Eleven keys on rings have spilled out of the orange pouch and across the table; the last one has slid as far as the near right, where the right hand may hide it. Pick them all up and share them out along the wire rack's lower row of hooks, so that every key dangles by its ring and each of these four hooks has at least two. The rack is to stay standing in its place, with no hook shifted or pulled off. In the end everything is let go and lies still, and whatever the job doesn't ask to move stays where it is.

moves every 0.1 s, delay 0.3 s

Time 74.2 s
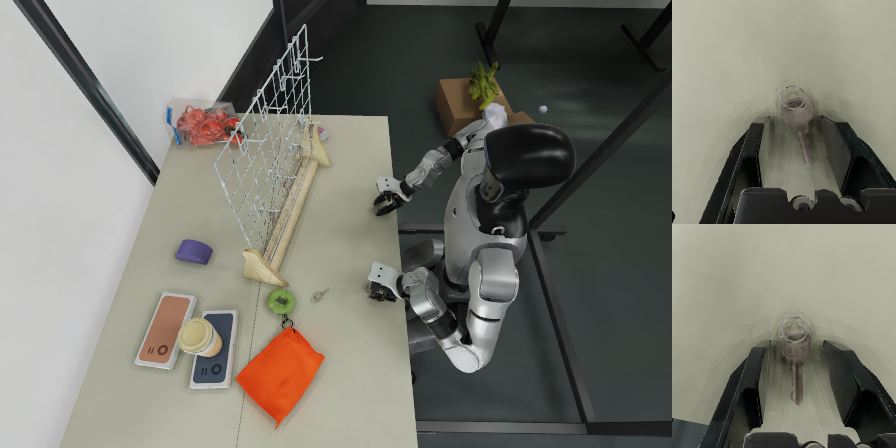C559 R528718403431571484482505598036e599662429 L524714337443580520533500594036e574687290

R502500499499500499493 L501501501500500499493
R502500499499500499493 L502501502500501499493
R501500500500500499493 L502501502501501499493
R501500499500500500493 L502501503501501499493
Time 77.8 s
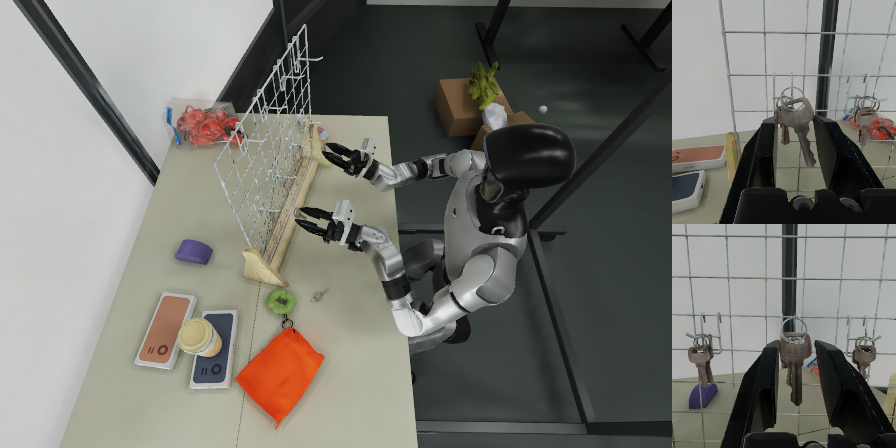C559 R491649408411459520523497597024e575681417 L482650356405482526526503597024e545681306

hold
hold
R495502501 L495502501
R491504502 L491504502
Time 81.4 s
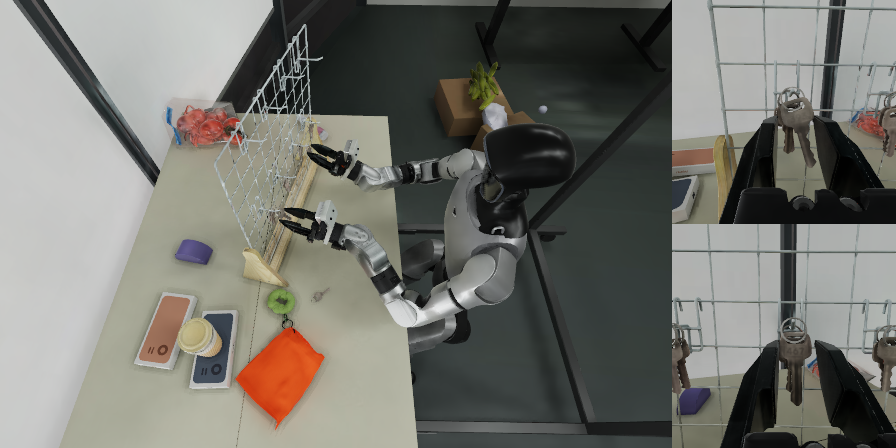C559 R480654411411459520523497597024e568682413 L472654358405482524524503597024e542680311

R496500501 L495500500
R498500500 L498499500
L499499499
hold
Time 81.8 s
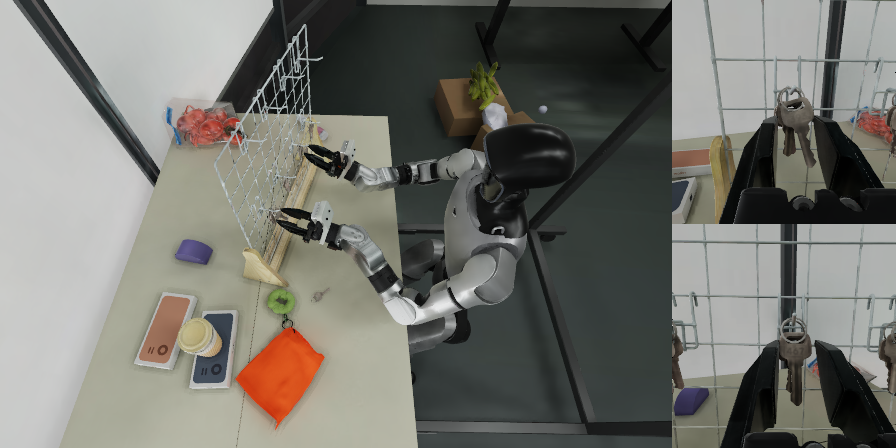C559 R478654411411459520523497597024e567682413 L470655358405482524524503597024e542679312

hold
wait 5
R500500500500500500514 L500500500500500500514
R500500500500500500514 L500500500500500500513
R500500500500500500510 L500500500500500500509
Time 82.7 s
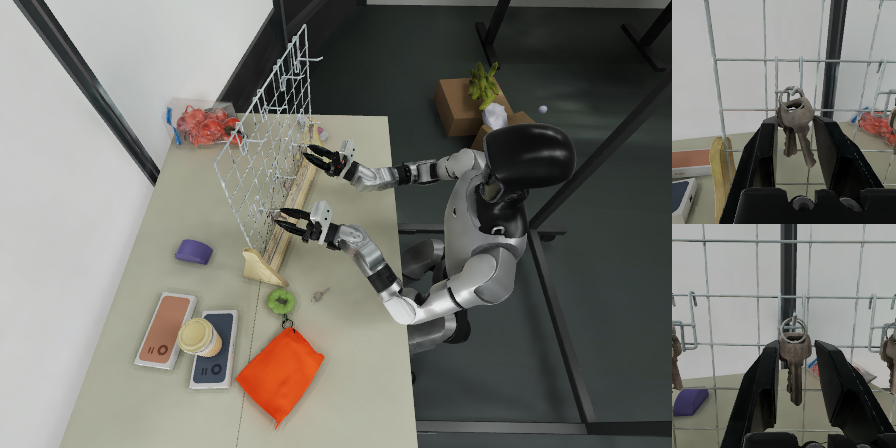C559 R478654411411459520523497597025e566682412 L469655358405482524524502597026e542679312

hold
hold
hold
hold
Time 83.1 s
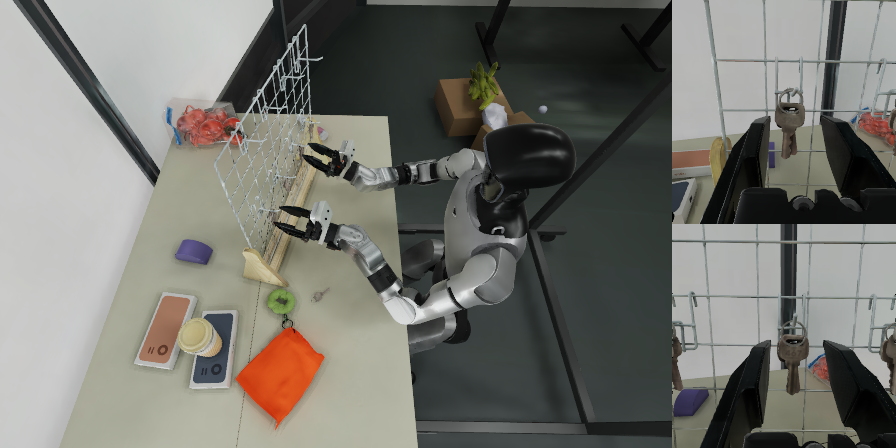C559 R478654411411459520523497597036e566682412 L469655358405481524524502597036e542679312

R510502497501498496500 L511502497500499499500
R520504495501496493500 L521504494500498498500
R529512481502492486500 L536509482499497495500
R531518470502489482500 L544514474499497493500
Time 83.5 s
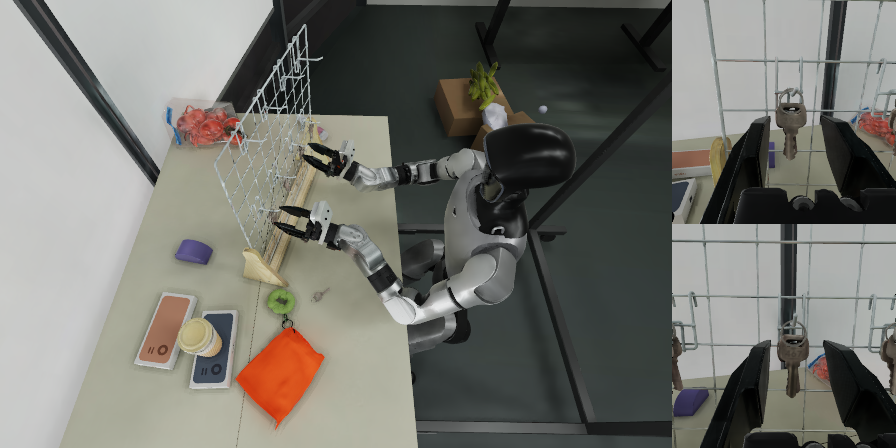C559 R479654411411459519523496597036e568682414 L470654358405481524524503597036e543680310

R521529451503485476500 L544518456499496491500
R509539438504483473500 L540519445500495490500
R502548433505482470500 L537520436500494489500
R502552433506483468500 L537520437501494489500
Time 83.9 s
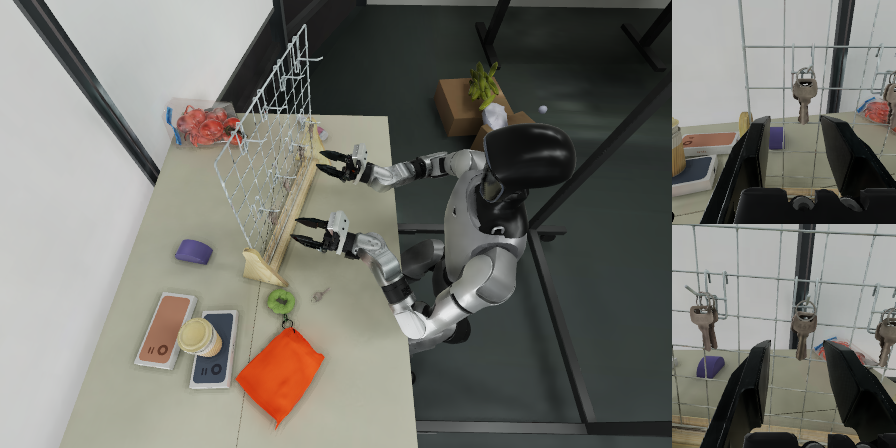C559 R488660402403477507510489599036e574680418 L483660348402489519519503598036e552683301

R504554434506482467500 L536519436501494490500
R505555434506482467500 L535518436501494491500
R505556436507482467500 L534516435501494492500
R505557438507483467500 L533514435501493493500e563456477
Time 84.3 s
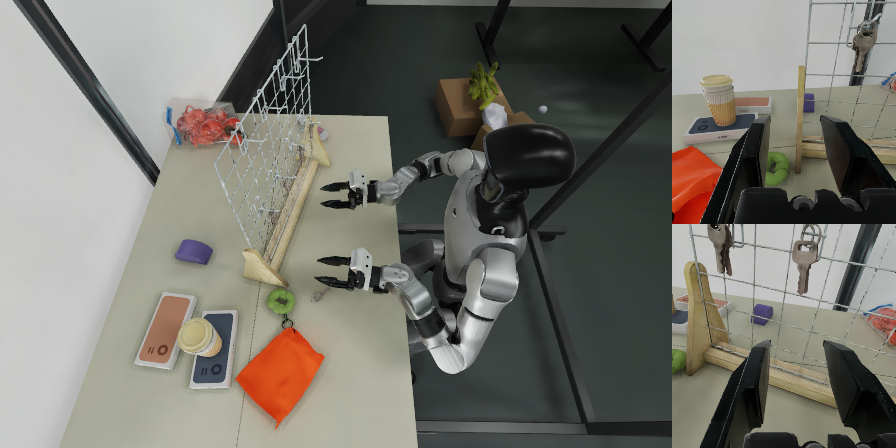C559 R487675377402510485484485598036e567680414 L495669325401504509509503600036e570681286

R506557439508483467500 L528510442501494495500e551458487
R506557440508484467500 L523508449501494496500
R506551448507486471500 L516506461501495497500
R506546456506488475500 L512506470500496497500
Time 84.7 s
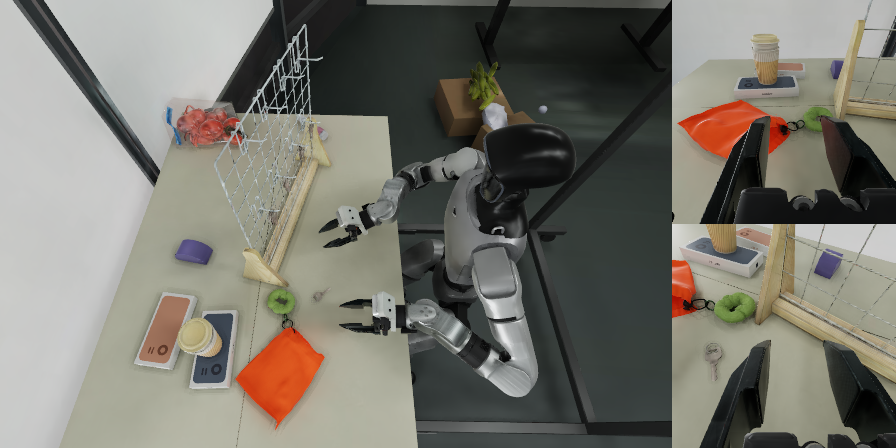C559 R488692353416543467458488590036e555679403 L508677303401517502502503600036e591671277

R505535471504492481500 L507505483499498498500
R504526478503494486500 L505505490499498497500
R503516490502497492500 L504505495
R502508496501499496500 L504506495500499497500
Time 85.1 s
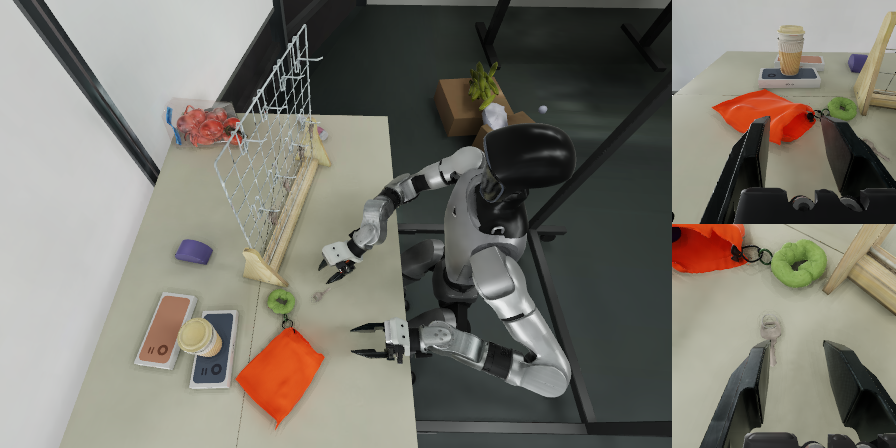C559 R490708334439568459442497581036e546675390 L511678293402518498499502600036e599664277

R502502499 L504506497500499497500
L504506496500499497500
R501500498 L503505497
R501500498 L502503498
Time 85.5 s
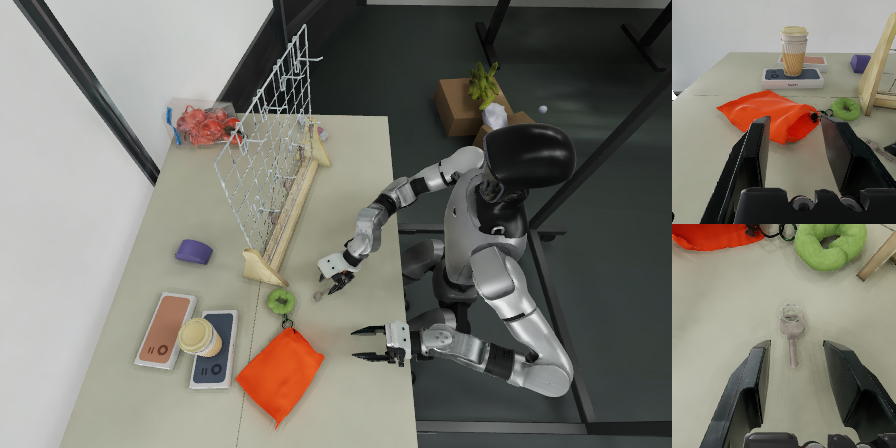C559 R490711333443572459441499580036e545673387 L512678292402518498499503600036e600663277

R501500498 L501502499
hold
hold
hold
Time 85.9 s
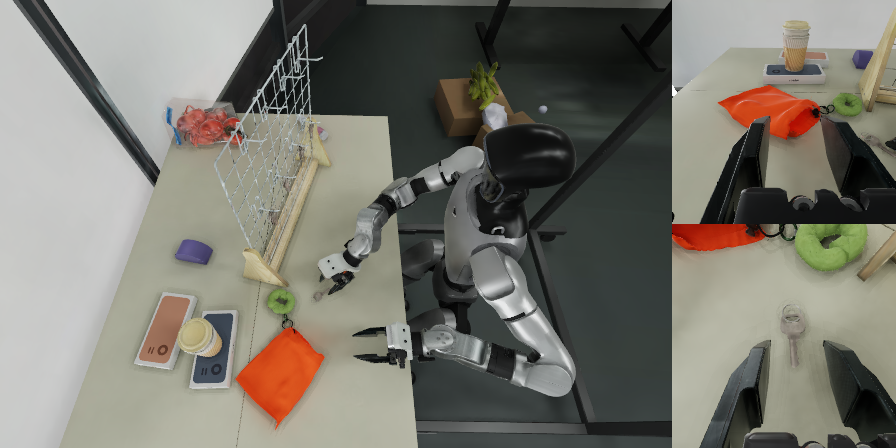C559 R490711333443572459441499580036e545673386 L512679292402520498498503600036e601663277

hold
R495505497500499500500
R491509495500498500500
R491510495
R493511497
R494511498500499501500
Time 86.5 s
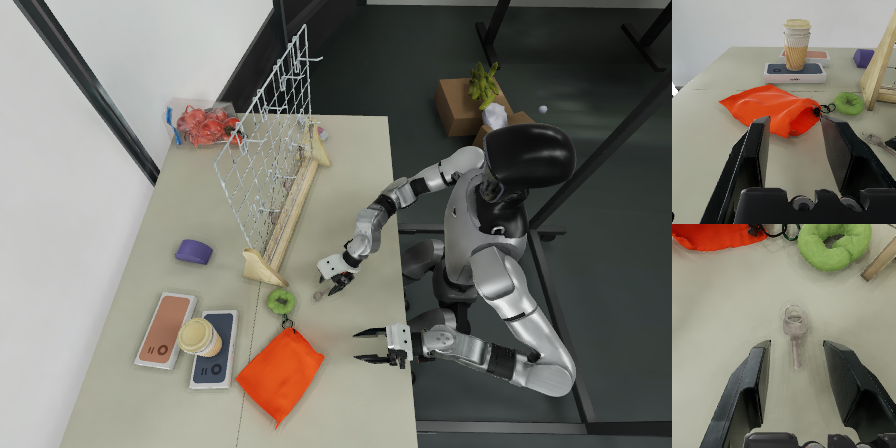C559 R489712331444572458440500580036e544673385 L512679292402520497498503600036e601662277

R494510498
R494509499
R496506498
R497506499
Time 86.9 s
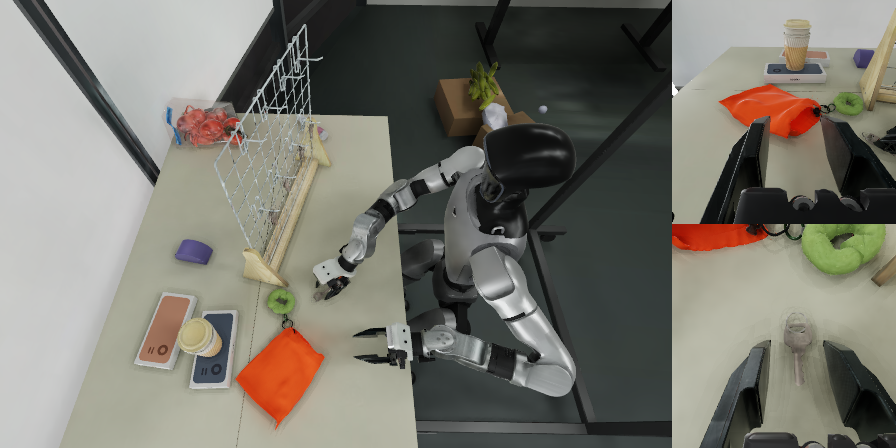C559 R487716330445572457439500579036e544671383 L512679292402520497498503600036e601662277

R498507499
R498507499
R498504500
R499502501
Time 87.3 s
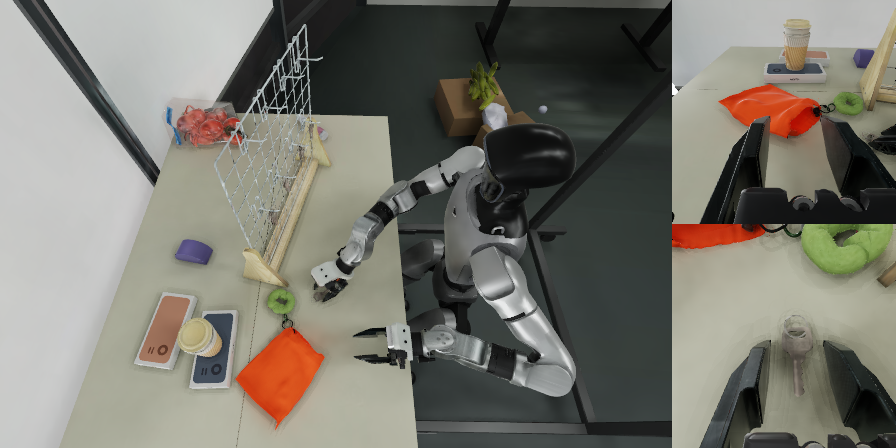C559 R486718329445571457439500579036e544671382 L512679292402520497498503600036e601662277

R500502502
R500502501
R500502501
R500502502
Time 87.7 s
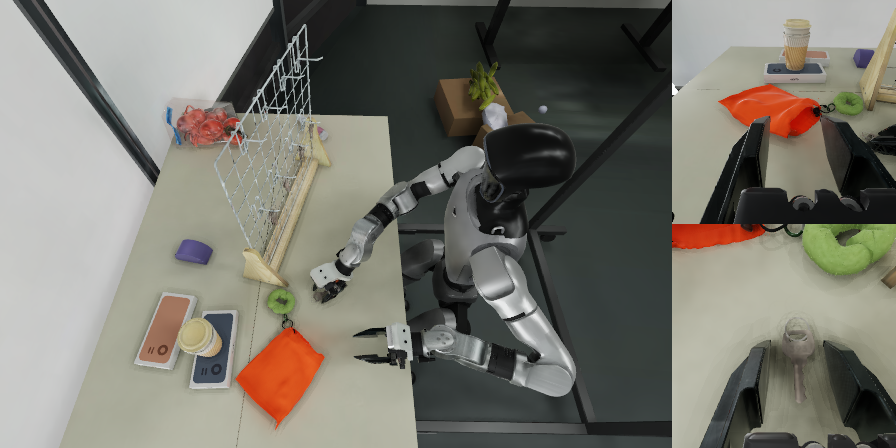C559 R485718329444571457439500579036e544671381 L512679292402520497498503600036e601662277

R501502502
R501502501
R501502501
R501502501
R501502501
R501502501
hold
R501501501501499499495
R501501501501499499495
R501501501501500499493
R500501501500501500493
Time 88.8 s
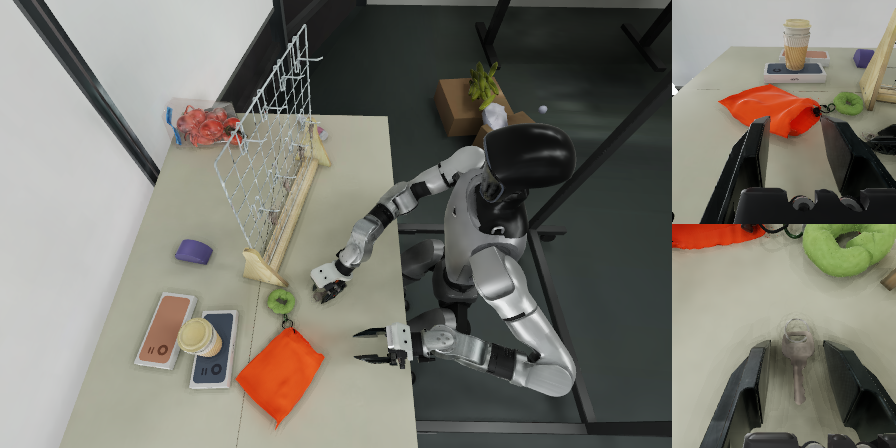C559 R485718329444571457439500579035e544671381 L512679292402520497498503600036e601662277

R500501501500501500493
R500501501500500500493
R500501501500500499493
R500501501500500499493
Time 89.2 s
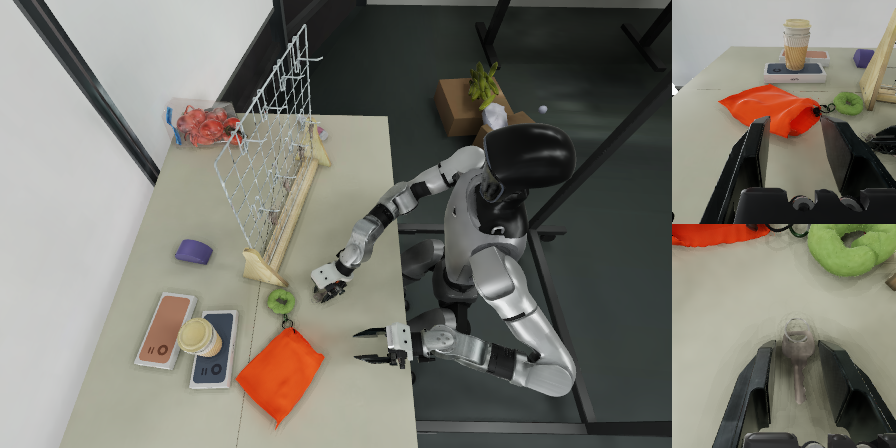C559 R486718328445571456438500578026e544671381 L512679292402520497498503600036e601662277

R500501501500500500495
R500501501500500500495
R501489502499503503506
R503478503499505507500
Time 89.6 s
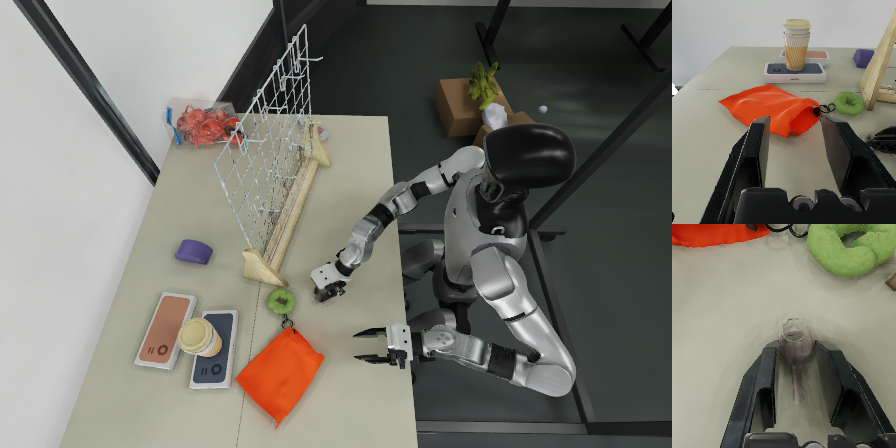C559 R486718328445571456438500578024e544672381 L512679292402520497498503600036e601662277

R505463522497509513500
R504450537494511520500
R504442551492512524500
R505438553491512526500
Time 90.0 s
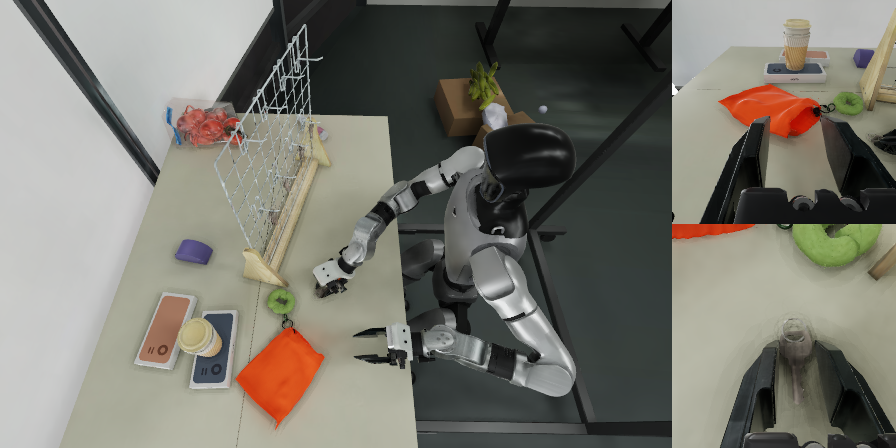C559 R487716334439570463443494582024e547674387 L512679292402520497498503600036e601662277

R505437556491512527500
R505438558491513528500
R504438560491514529500
R503437562491515530500
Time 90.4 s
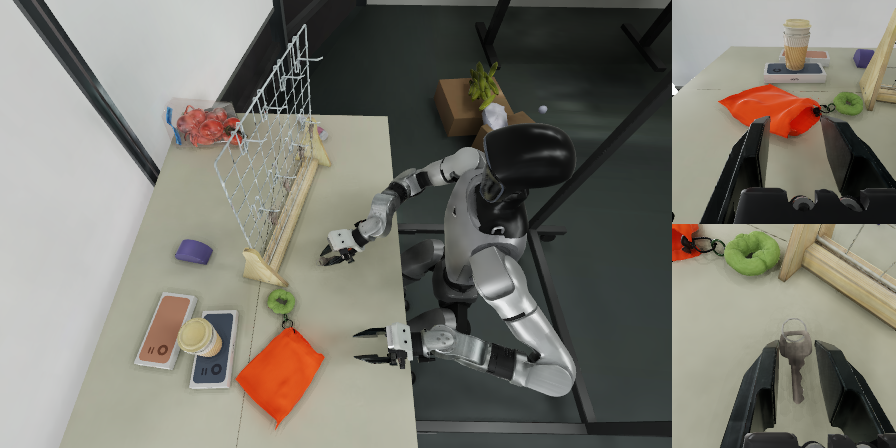C559 R489699359417548473462485591024e558680406 L512679292402520497498503600036e601662277

R503436564492515530500
R503436565492514530500
R504435567493514530500
R505436568494515531500
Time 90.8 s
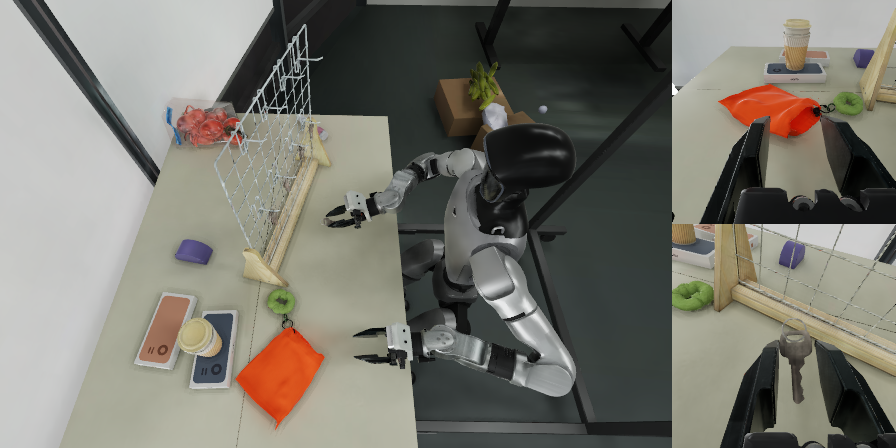C559 R492683384403522488484484597024e572678418 L512679292402520497498503600036e601662277

R506435569495515531500
R506437571495515530500e521489508
R507444565496513526500e514490507
R508450557497511523500
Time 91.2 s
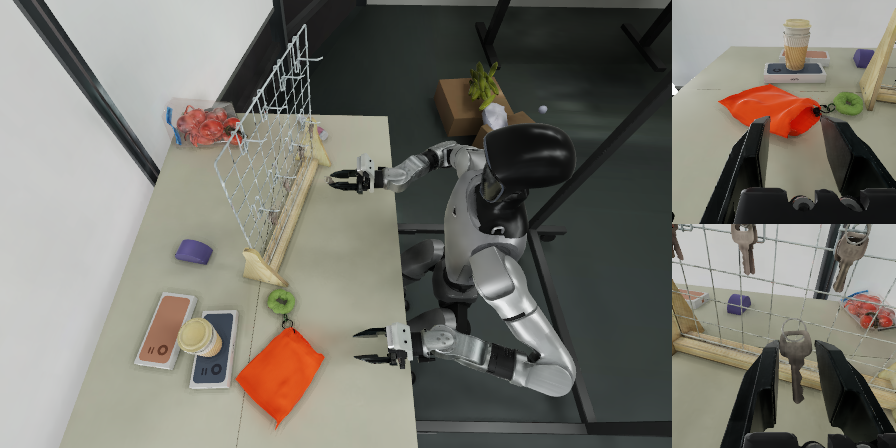C559 R493668405400497503503488599024e582675424 L512679292402520497498503600036e601662277

R507462542497508518500
R506470532499507514500
R504481518499504509500
R503487509500502506500
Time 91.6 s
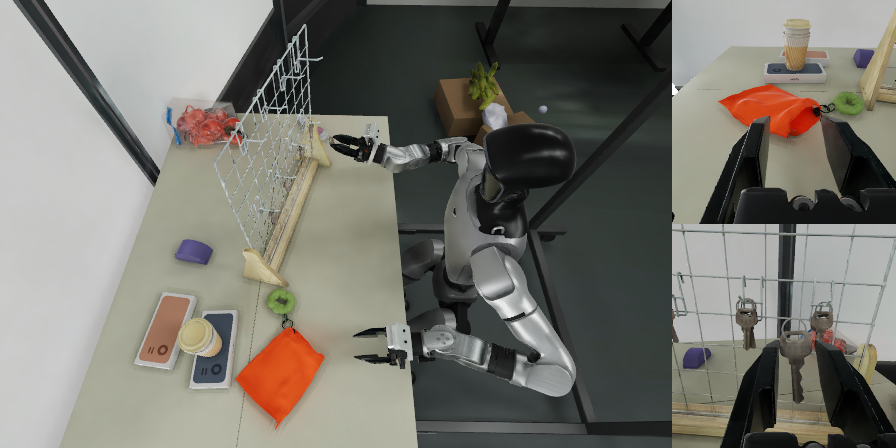C559 R495653426406473519521496598024e587673425 L512679292402520497498503600036e601662277

R503489503500500504500
R503489502501500504500
R503489501501500504500
R502490501501500503500
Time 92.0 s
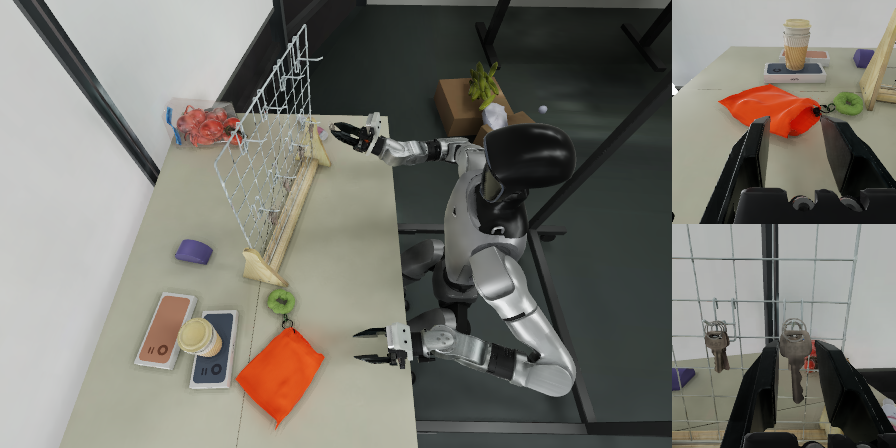C559 R496652429407470521523497597024e587673425 L512679292402520497498503600036e601662277

R502492500
R501495500
R501497500
hold
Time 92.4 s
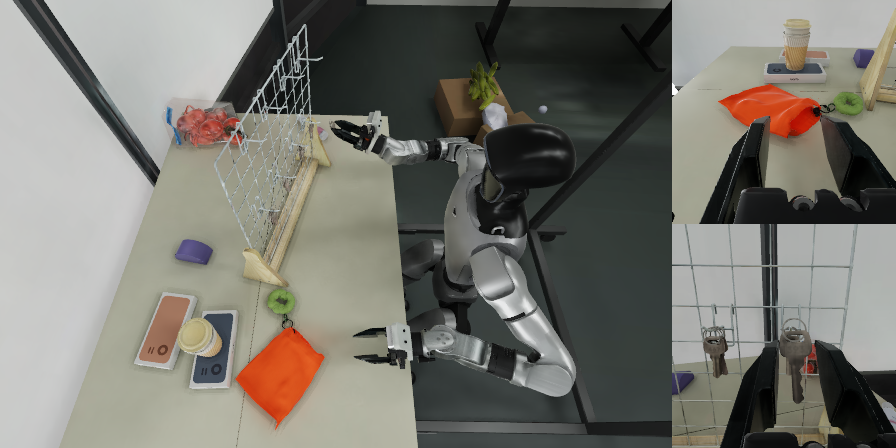C559 R496650430408468521524497597024e587673426 L512679292402520497498503600036e601662277

hold
hold
hold
R496502501
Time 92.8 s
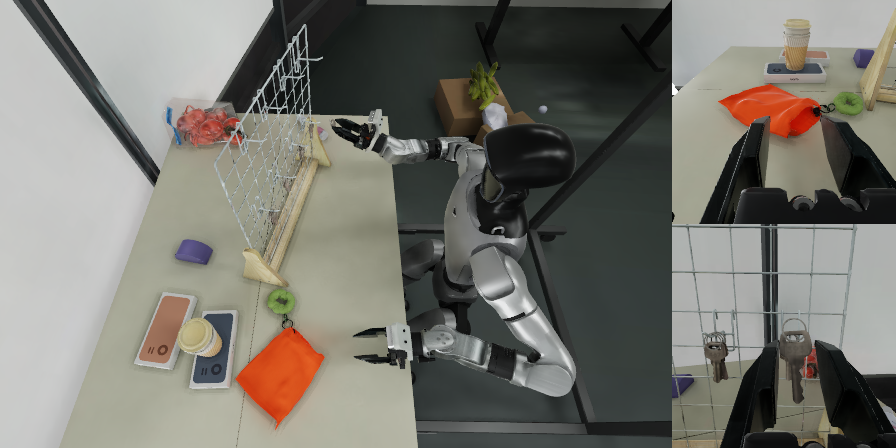C559 R496649430408467521523497597024e586673426 L512679292402520497498503600036e601662277

R492503502
R490505502
R492507502
R493507501
R492506501
R491505501
R493505501
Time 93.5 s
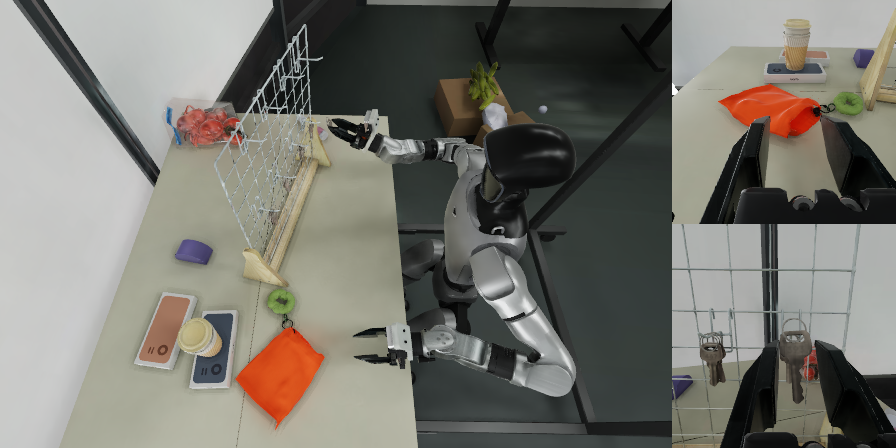C559 R493650430408467521523497597024e584674425 L512679292402520497498503600036e601662277

R495504501
R498503500
R498501499
R499501499
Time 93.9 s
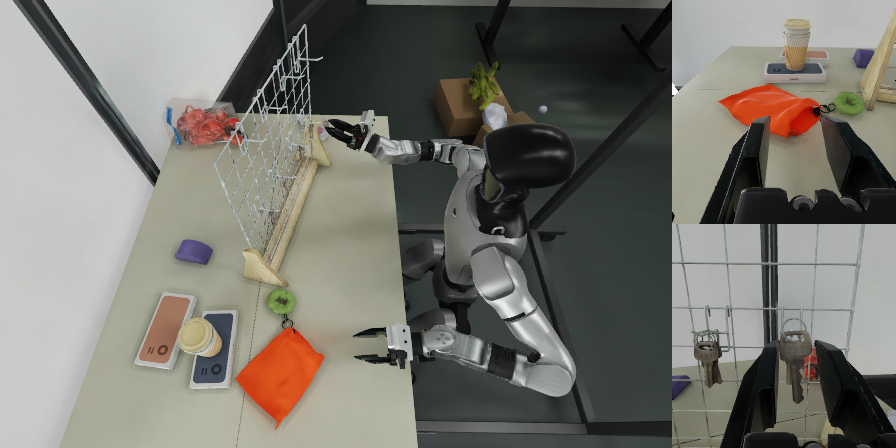C559 R491651431408468521524497597024e583674425 L512679292402520497498503600036e601662277

R499501499
hold
hold
hold
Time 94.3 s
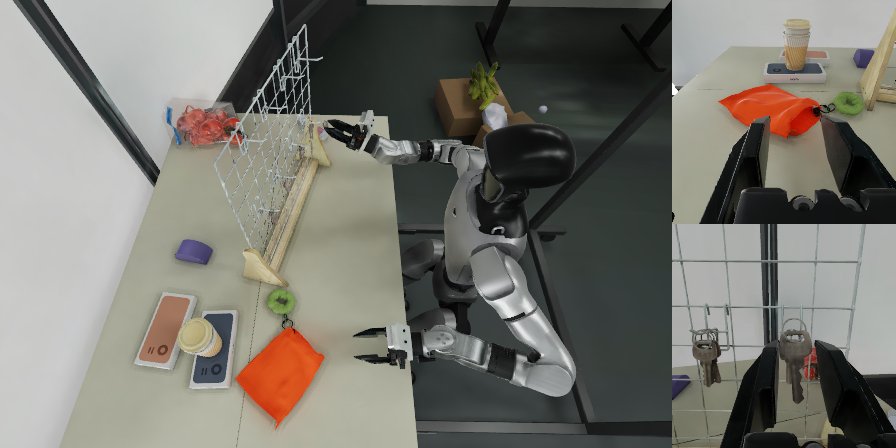C559 R491651431408468521523497597024e582675425 L512679292402520497498503600036e601662277

R498501500
R497502500
R497503501
R497503501
R497502501
R496502501
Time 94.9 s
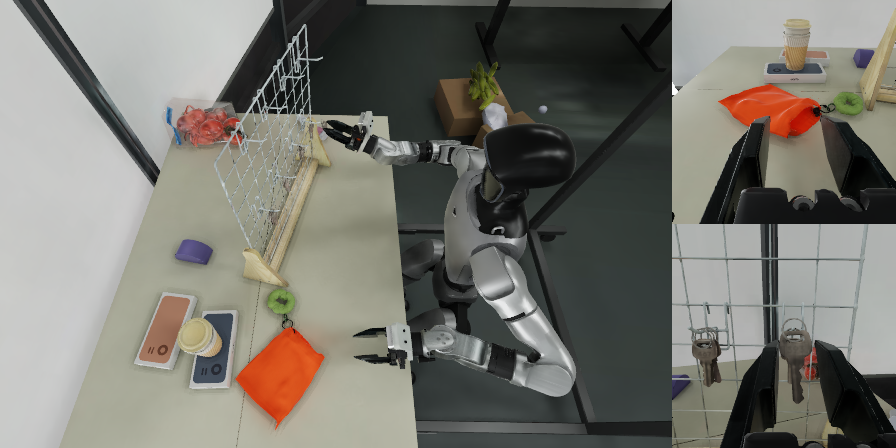C559 R490652431408468521523497597024e582675424 L512679292402520497498503600036e601662277

R496502501
R496502501
R497502501
R497502501
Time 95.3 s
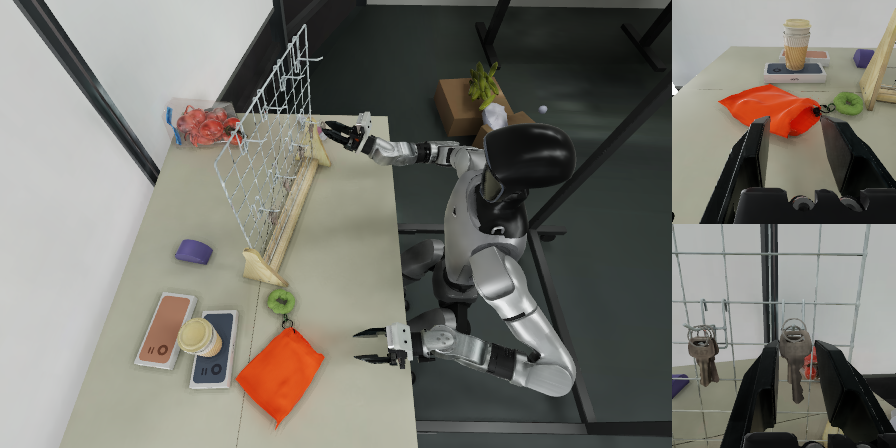C559 R489653431408468521523497597024e581675424 L512679292402520497498503600036e601662277

R496502501
R494503501
R494504502
R494505502
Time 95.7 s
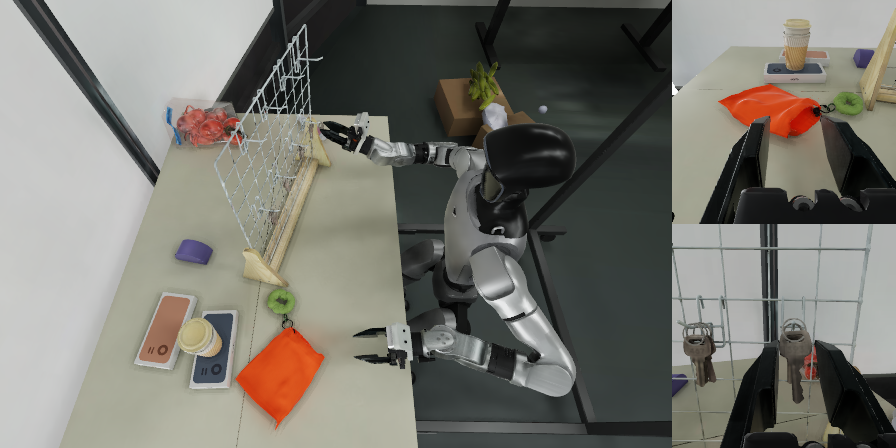C559 R488653432408468521523497597024e579676423 L512679292402520497498503600036e601662277

R494503502
R493500502
R495500501
R498500500
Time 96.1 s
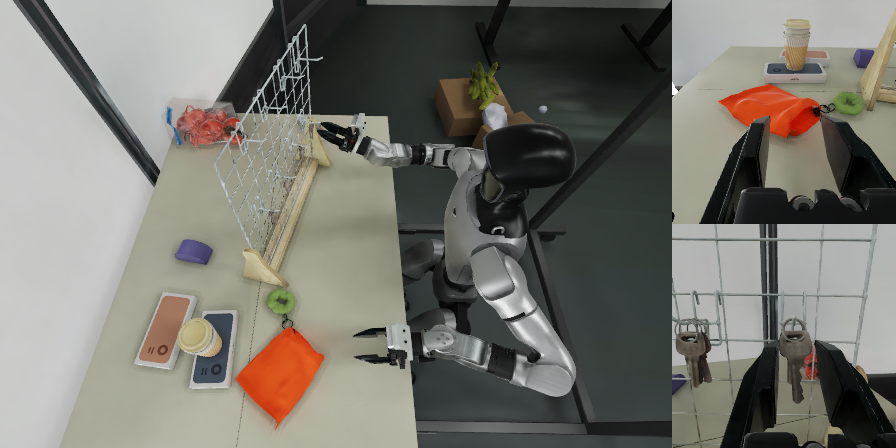C559 R485655432408468521523497597024e577676423 L512679292402520497498503600036e601662277

hold
hold
hold
R500499500500499501514
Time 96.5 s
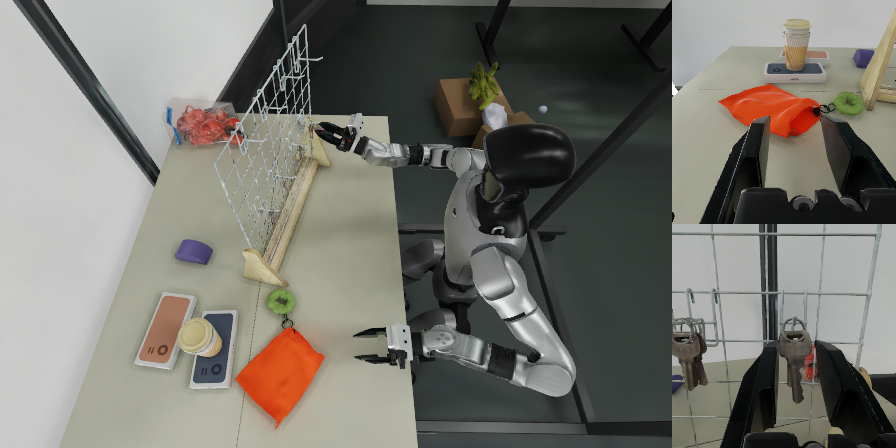C559 R484655433408468521524497597024e576677422 L512679292402520497498503600036e601662277

R500499500500499501514
R500499500500500501510
hold
hold
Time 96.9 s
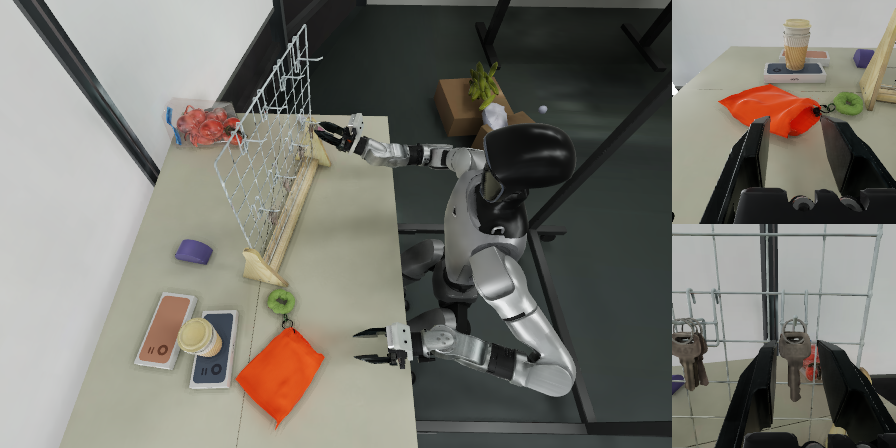C559 R484654432408467521523497597035e576677422 L512679292402520497498503600036e601662277

hold
hold
R508502498500500499500
R517504495
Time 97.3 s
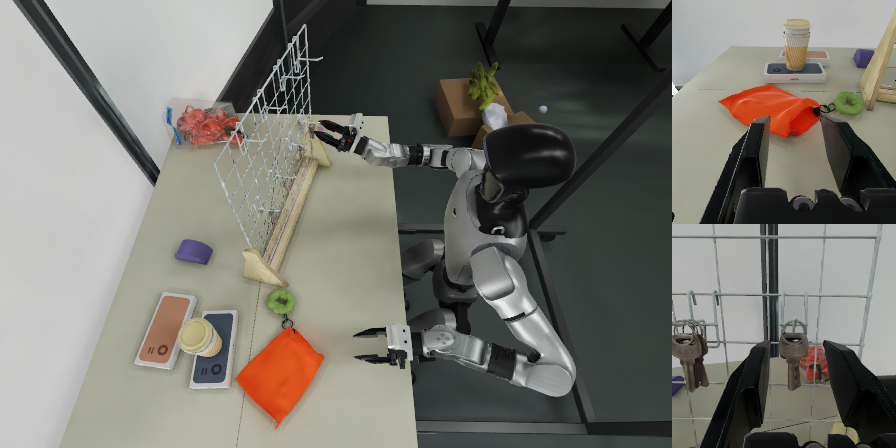C559 R485654432408467521523497597036e577677422 L512679292402520497498503600036e601662277

R529505492499499498500
R533503491499499498500
R531500491499499498500
R525500492498500497500
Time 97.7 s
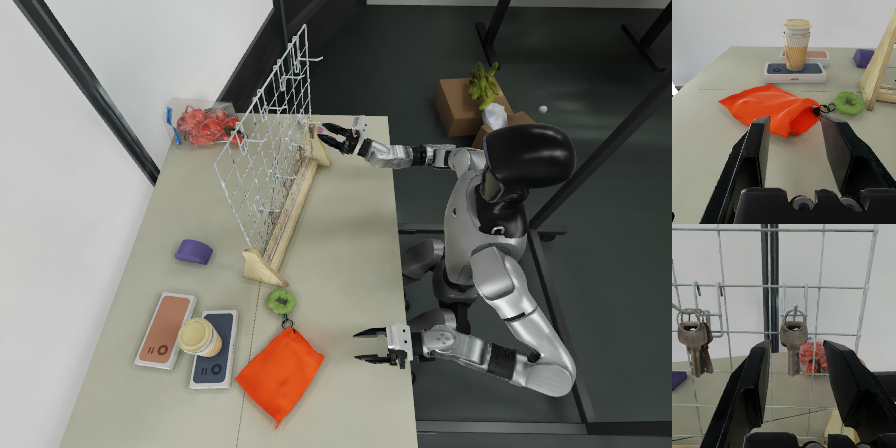C559 R491658431407471521523496597036e583676423 L512679292402520497498503600036e601662277

R520501494498500496500
R517504496498500495500
R514504497498500496500
R512503498499500496500
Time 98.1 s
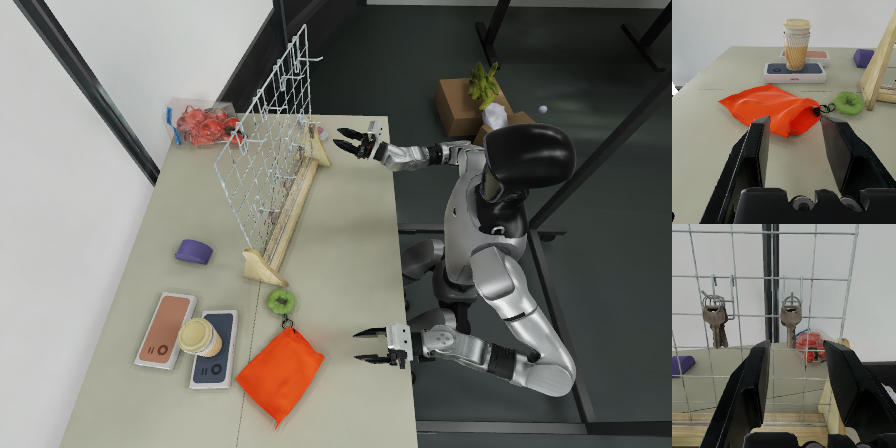C559 R499659429406475521523497597036e591675424 L512679292402520497498503600036e601662277

R508502498
R507502499499500497500
R507504499
R508505499499501496500
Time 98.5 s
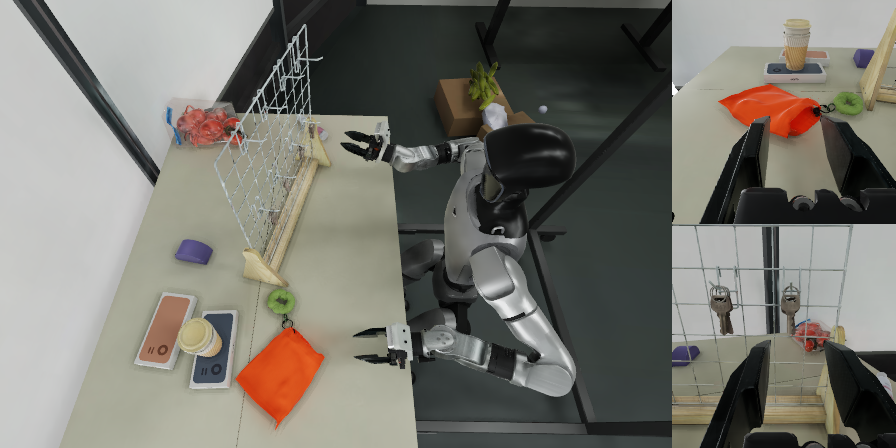C559 R503661428404479521522497597036e596672425 L512679292402520497498503600036e601662277

R508505499499501496500
R506503499
R504502500
R502501501
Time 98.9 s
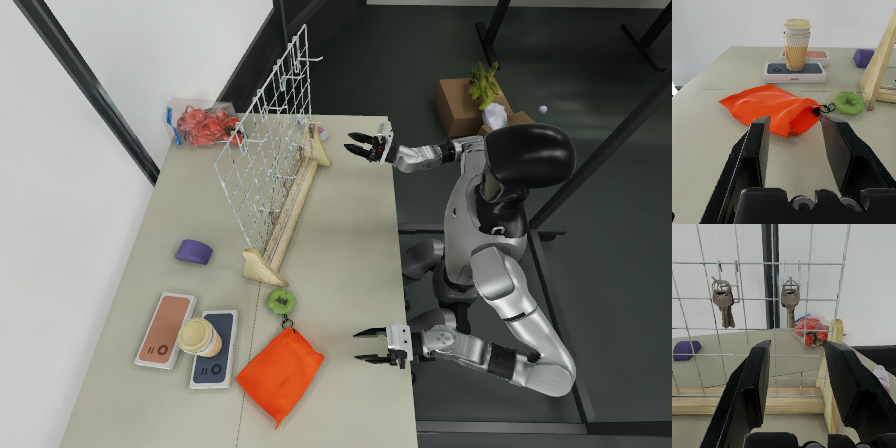C559 R505662427404482522523498597036e598671425 L512679292402520497498503600036e601662277

R502502501
R501502501
R501502501
R501501501
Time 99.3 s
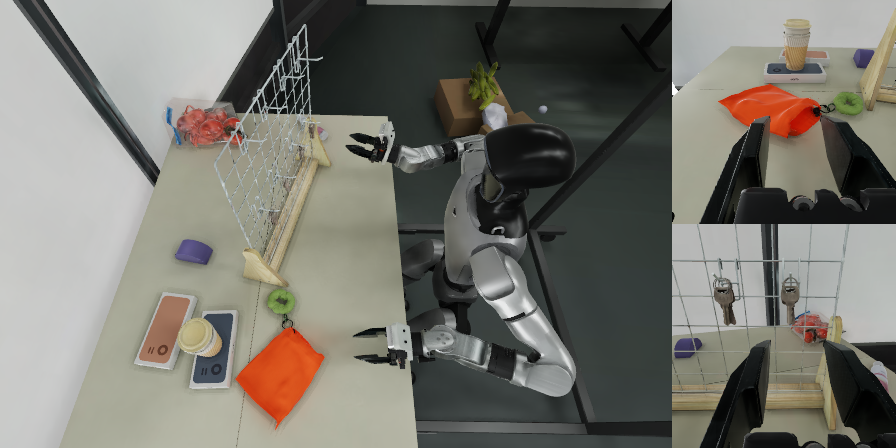C559 R506662427404483522523499597036e599671425 L512679292402520497498503600036e601662277

hold
hold
hold
hold
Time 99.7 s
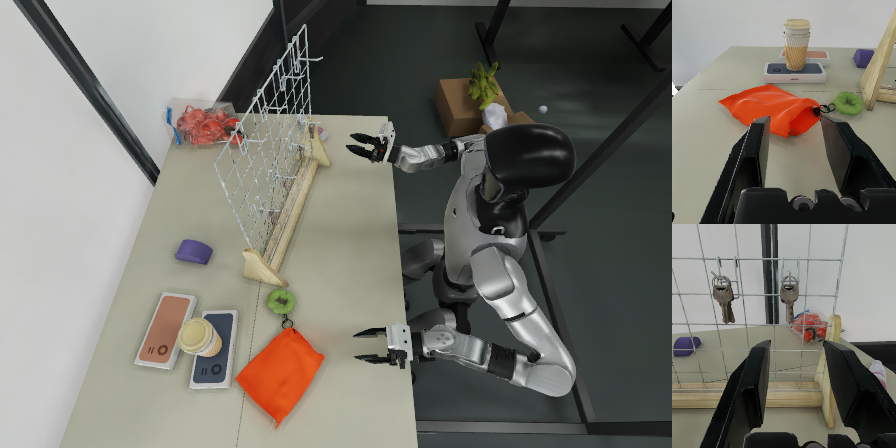C559 R506662427404484522523498597036e599670425 L512679292402520497498503600036e601662277

hold
hold
hold
hold
